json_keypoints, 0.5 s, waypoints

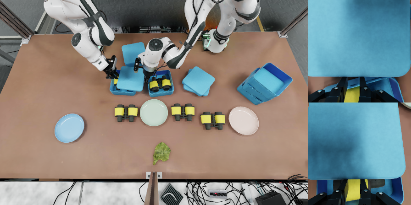R 324 -262 101, 7 32 -94, 99 -13 3, 24. L 352 -51 94, -2 -22 -98, -99 12 0, 24. Camera 823 19 936, -33 -1 -94, 0 100 -1
{"right": {"points": [316.1, -300.6, 214.6, 302.1, -259.3, 100.7, 345.7, -264.8, 101.8]}, "left": {"points": [355.1, -25.3, 211.3, 330.5, -48.7, 94.1, 373.9, -54.2, 94.3]}}

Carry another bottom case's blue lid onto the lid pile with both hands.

{"right": {"points": [312.6, -193.6, 216.7, 298.0, -149.3, 104.0, 341.4, -156.9, 104.0]}, "left": {"points": [354.4, 51.0, 216.1, 326.3, 18.3, 102.1, 369.2, 10.7, 102.0]}}
